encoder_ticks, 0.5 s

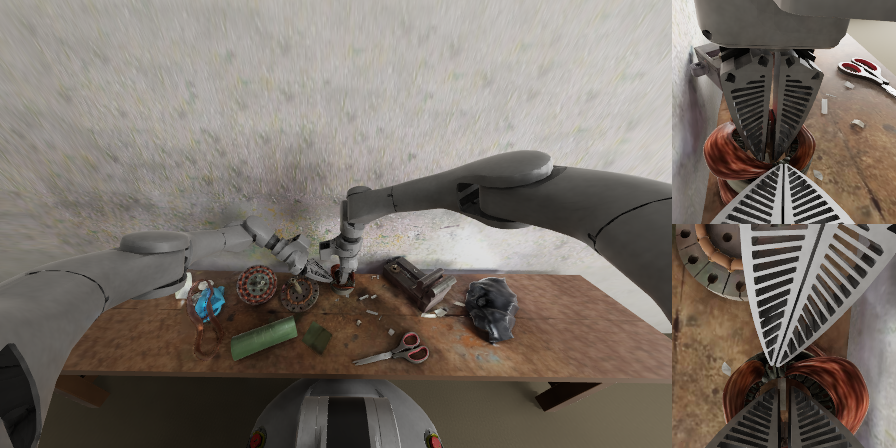R joints 44 -14 -114 -82 47 -50 38, 547 7 47, 12 9 -99, 99 8 13, 8. L joints -18 35 100 -42 -53 -23 -73, 537 58 66, -12 -78 -61, -99 15 0, 0. Base. Camera 42 26 638, 84 1 -54, 1 -100 0
2547,1889,746,1115,2578,1474,2485,8,1840,2441,3182,1572,1445,1790,1221,0,0,0,2048

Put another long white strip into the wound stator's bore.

2634,1804,759,958,2617,1417,2489,15,1842,2440,3183,1573,1446,1791,1222,0,0,0,2048
